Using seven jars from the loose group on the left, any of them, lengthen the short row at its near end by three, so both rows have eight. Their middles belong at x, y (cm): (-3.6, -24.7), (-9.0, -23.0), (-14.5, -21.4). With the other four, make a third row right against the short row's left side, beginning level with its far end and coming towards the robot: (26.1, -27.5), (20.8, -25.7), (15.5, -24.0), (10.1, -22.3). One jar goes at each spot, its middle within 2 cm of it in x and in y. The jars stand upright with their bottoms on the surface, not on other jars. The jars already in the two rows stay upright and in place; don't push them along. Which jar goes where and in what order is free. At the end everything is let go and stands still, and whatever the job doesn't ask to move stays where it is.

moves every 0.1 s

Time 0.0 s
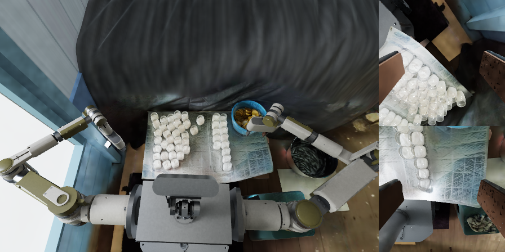C564 R597773363499600502600501495084 L399790352498600497424500565084

R488503502
R478506506502501500500 L496500501
R461511509504501500500 L496500501
R447515510505501499500 L498500501
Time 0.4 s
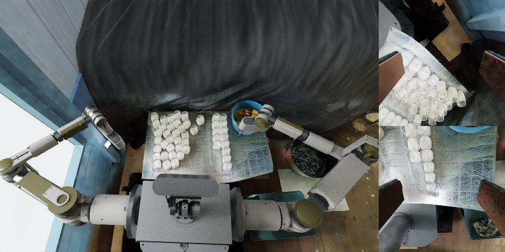C564 R587775366499600505600501494084 L399790352498600497424500565084

R439517511505500499500
R439517512506500500500
R438518512507500500500
R437518511508500499500
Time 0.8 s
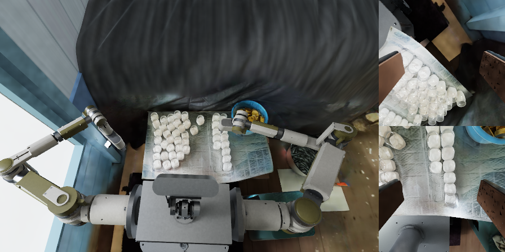C564 R558784372500599517600500494084 L399790352498600497424500565084

R435518511508500500500
R437518510507500500500
R441518510506500499500
R442517509505500500500
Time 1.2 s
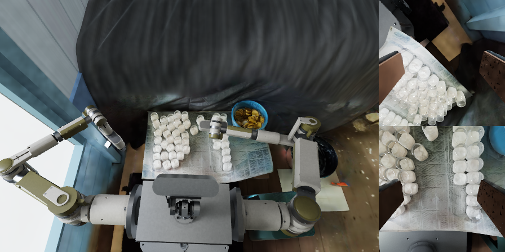C564 R531791378501596527600500495084 L398790352498600497424500565084

R455513507503501500500
R468508505
R480505504501501500500
R488503503
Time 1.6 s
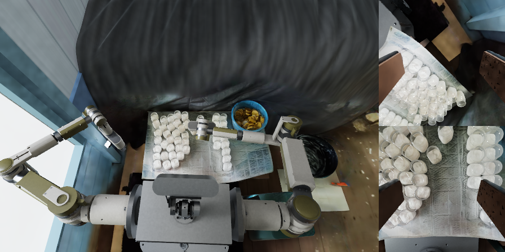C564 R519794380501596529600500495084 L398790352498600497424500565084

R496502502
R500501502
R501500502
R502500502
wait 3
R501506511502498500500
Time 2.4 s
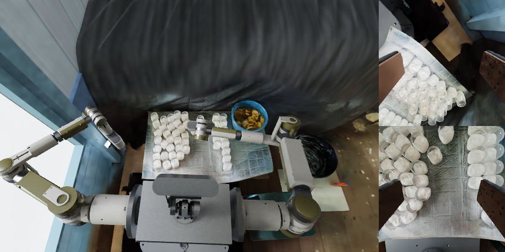C564 R518795381501595530600500494084 L398790352498600497424500565084

R502511522503497500500
R506520536505495500500
R508527550508492500500
R510531553510489500500
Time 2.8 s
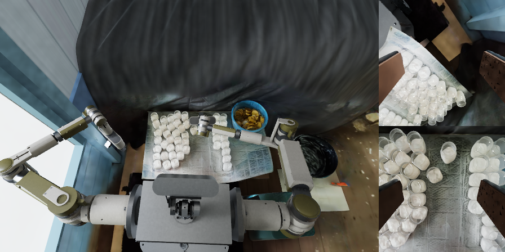C564 R520804399497592540600501505084 L398790352498600497424500565084

R510532554512488501500
R511533554512489501500
R510532552511489501500
R507534541509491501500
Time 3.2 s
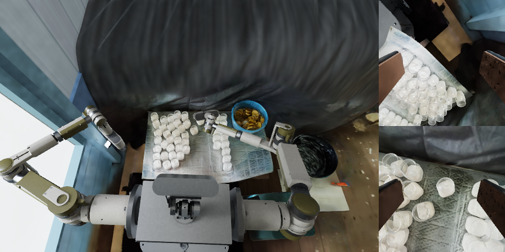C564 R524817423487583555597501522084 L398790352498600497424500565084

R507537530506493501500
R503535516504494501500
R502529505503496501500
R501522500
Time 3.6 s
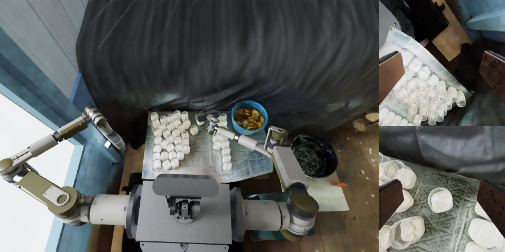C564 R525830430481579558596501530084 L398790352498600497424500565084

R501515499
R500506500
hold
hold
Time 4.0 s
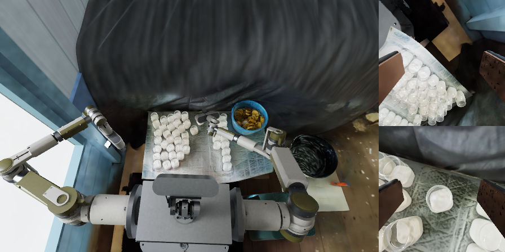C564 R526833430481579558596501530084 L398790352498600497424500565084

hold
R499510501501500500476
R497519502501500500476
R497525500499500500492
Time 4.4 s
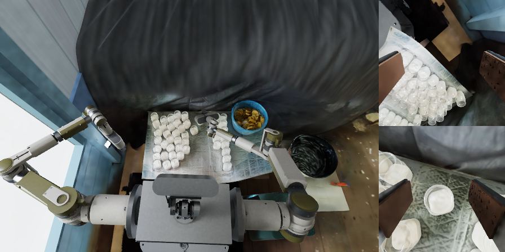C564 R525838431481578559595501530063 L398790352498600497424500565084

R497526500
R499525500
R498524498
R499517499
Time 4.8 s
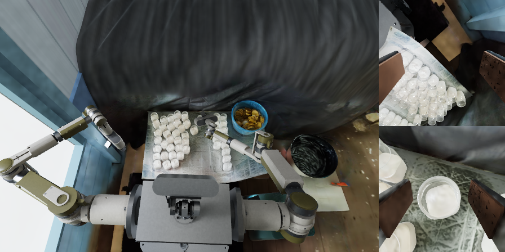C564 R525848431481579559595501530063 L398790352498600497424500565084

R499512499
R500506499
R500502499
hold
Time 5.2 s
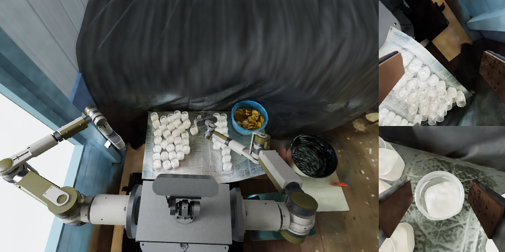C564 R525850431481579559595501530063 L398790352498600497424500565084

hold
hold
R500500500500500499473
R500500500500500499473
R500500500500500500490
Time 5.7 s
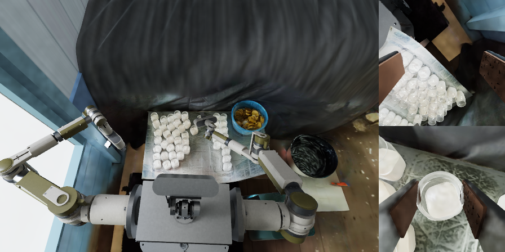C564 R524850431481579559595501530045 L398790352498600497424500565084

R500500500500500500492
R500500500500500500492
R500500500500500500491
R500489500
R500478500
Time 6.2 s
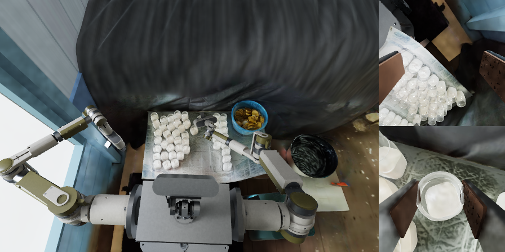C564 R524848429481579558595501530045 L398790352498600497424500565084

R507477504
R513480506
R516488509501510500490
R522497512501520500490
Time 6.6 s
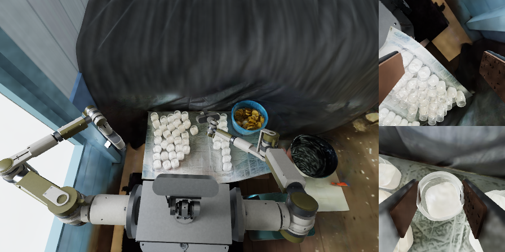C564 R530841433488579561598501519045 L398790352498600497424500565084

R511500506500512500490
hold
hold
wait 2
R508506505500500500506
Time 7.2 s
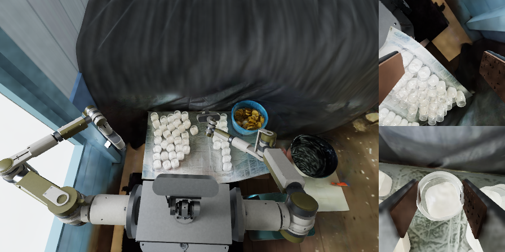C564 R532841434492579561599500513045 L398790352498600497424500565084

R515511509
R514515508
R512518506
R505515503
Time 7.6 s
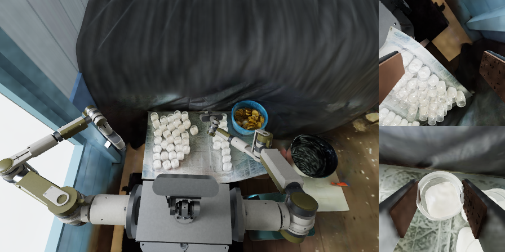C564 R538847438492579561599500513045 L398790352498600497424500565084

R501511500
R499505499
hold
hold
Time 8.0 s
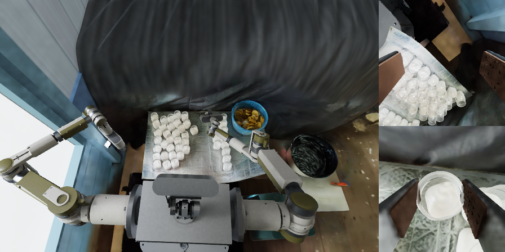C564 R539850437492579561599500513045 L398790352498600497424500565084

hold
R500500500500500500514
R500500500500500500507
hold
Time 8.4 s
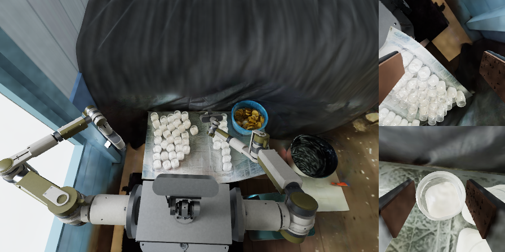C564 R539850437492579561599500513054 L398790352498600497424500565084

hold
hold
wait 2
R501497501
R502493501
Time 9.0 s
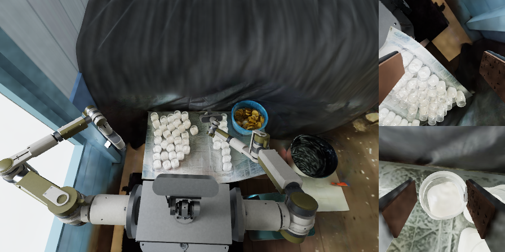C564 R538850437491579561599500513053 L398790352498600497424500565084

R502487500
R502482501
R497472497499500500500
R492464493497500500500
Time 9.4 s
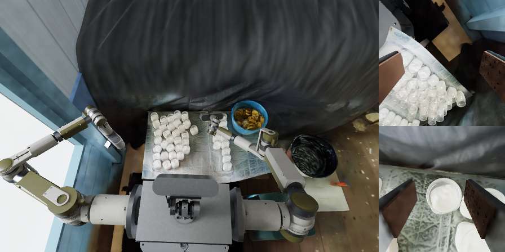C564 R537840436492580560599500513053 L398790352498600497424500565084

R485466484495500500500
R479474475494500499500
R469480464493500499500
R463485456492500499500
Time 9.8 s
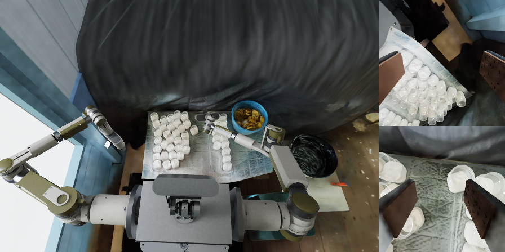C564 R527830423494586551599500513053 L398790352498600497424500565084

R462492456492500500500
R464498458493500500500
R474507472495500500500
R484515484497500500500
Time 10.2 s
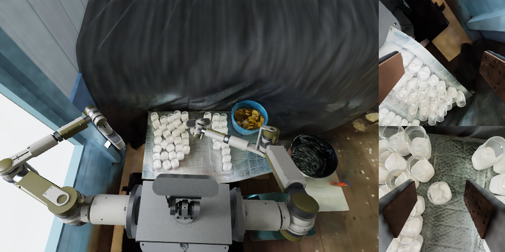C564 R513829409493590544599501513053 L398790352498600497424500565084

R494514492
R498512497
R500506499
hold
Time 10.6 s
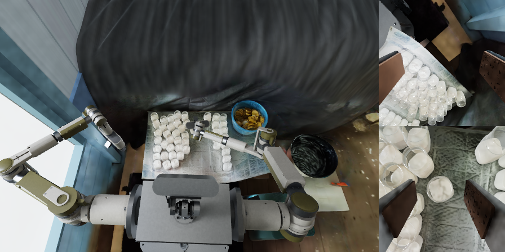C564 R513834407494590542599501512053 L398790352498600497424500565084

hold
hold
R499509502500500500507
R498518503500500500507
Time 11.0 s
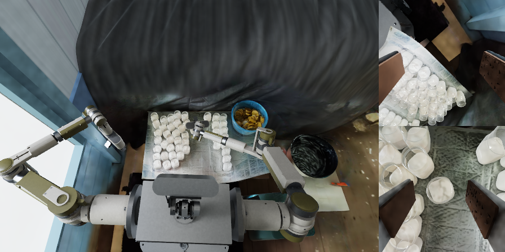C564 R513836408494590542599501512058 L398790352498600497424500565084

R498528502
R498534501
R498530499
R499521498
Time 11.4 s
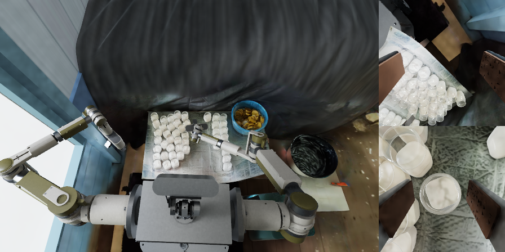C564 R512848409494590542599501512059 L398790352498600497424500565084

R499514499
R499510499
R499504499
hold
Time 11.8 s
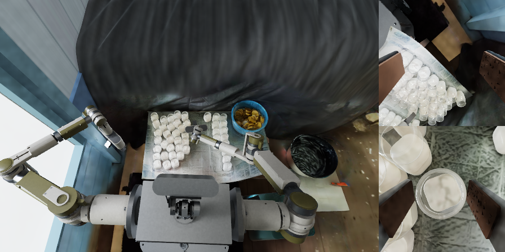C564 R512852409494590542599501512059 L398790352498600497424500565084

hold
hold
R500500501500500500476
R500500500500500500476
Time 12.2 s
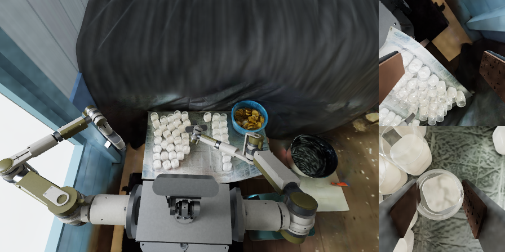C564 R512852409494590542599501512045 L398790352498600497424500565084

R500500500500500500491
R500500500500500500492
R500500500500500500491
R501489500
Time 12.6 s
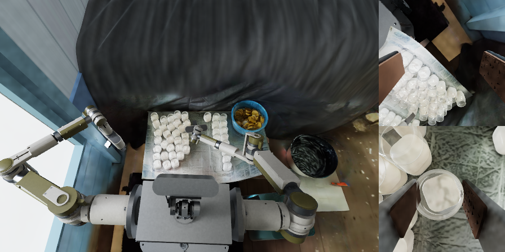C564 R512851408494591542599501513045 L398790352498600497424500565084

R501477501
R510476506
R518481509
R533490518500508500490
